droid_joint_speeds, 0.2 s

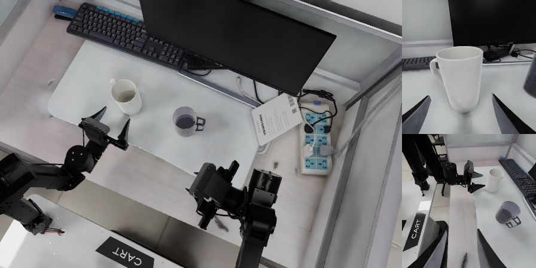R joints 10 90 100 -79 -57 -67, 292 -116 328, 6 87 -50, 100 -7 -1, 41. L joints -18 99 20 78 -17 0, 397 219 136, 100 -3 -4, -3 -100 0, 86. Camera 192 -175 1147, 26 12 -96, 43 -90 0

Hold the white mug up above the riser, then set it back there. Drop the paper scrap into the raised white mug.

[0.00, 0.00, 0.00, 0.00, 0.00, 0.00, 0.52, -0.03, -0.20, -0.09, -0.11, -0.03, -0.02, 0.00]
